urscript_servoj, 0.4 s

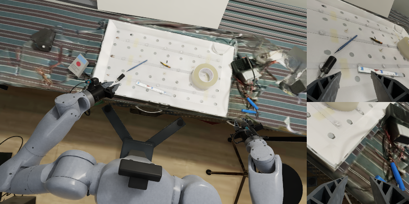R joints 1 34 -17 -121 36 21 27, 320 -452 114, 68 5 -73, 50 -76 41, 27. L joints 124 -35 -109 -135 -95 38 17, 369 176 125, 67 -50 -55, -22 -84 50, 39. Camera 147 26 1015, 19 -5 -98, 18 -98 8
servoj([0.0164, 0.5956, -0.3037, -2.1107, 0.6211, 0.3658, 0.4640]) # right
rq_move(167) # right
servoj([2.1658, -0.6187, -1.8939, -2.3576, -1.6642, 0.6680, 0.3005]) # left
rq_move(129) # left

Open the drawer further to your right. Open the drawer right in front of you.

servoj([-0.1320, 0.4738, -0.5508, -2.0680, 0.2168, 0.3934, 0.1047]) # right
rq_move(172) # right
servoj([2.4716, -0.8633, -1.7973, -2.2453, -1.4736, 0.5176, -0.1333]) # left
rq_move(138) # left
